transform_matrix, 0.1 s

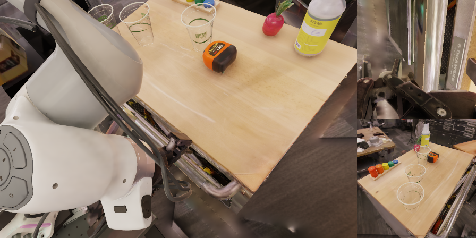R 338 -215 -5, 33 1 -94, 94 4 33, 87. Camera 320 -372 451, 20 46 -86, 71 -68 -20
matrix: -0.041 0.944 0.328 0.338 0.999 0.039 0.014 -0.215 0.000 0.329 -0.944 -0.005; gripper: 0.087

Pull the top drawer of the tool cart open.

matrix: -0.041 0.947 0.318 0.339 0.999 0.039 0.014 -0.217 0.001 0.318 -0.948 -0.043
